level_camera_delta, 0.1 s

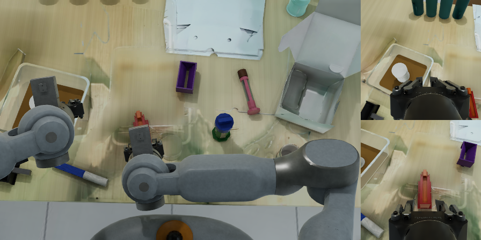R -96 1165 334, -11 87 49, 98 1 19, 47. L -263 1036 392, -10 86 51, 99 1 17, 17. Camera 1251, 0 95 32, 100 0 0

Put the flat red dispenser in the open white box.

R500516505499500499501 L500500500500500500499
